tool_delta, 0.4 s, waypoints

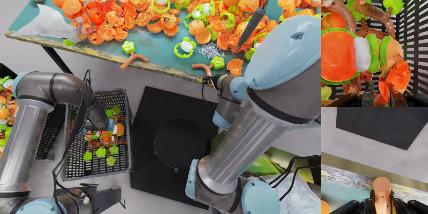R 277 733 480, -6 77 64, -100 1 -9, 24. L -475 1232 387, -19 98 -5, -97 -19 -16, 25. Camera 1490, 3 92 40, 100 -3 0

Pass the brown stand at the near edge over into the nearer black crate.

R461523428497501497476 L510513358503500504501
